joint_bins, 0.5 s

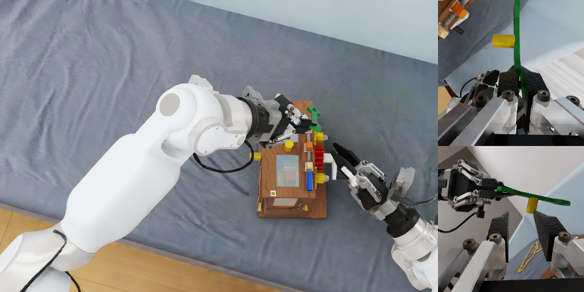R joints -38 54 -31 60 95 17 -68, 494 -45 305, 42 84 36, 78 -13 -61, 25. L joints 37 -65 -5 -105 -147 -3 -68, 517 11 343, 39 -64 -67, 73 -23 64, 5. Camera 85 59 1417, 31 9 -95, 27 -96 0

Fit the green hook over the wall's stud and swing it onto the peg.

126 140 132 115 144 113 118 66 125 122 128 131 123 128 128 0
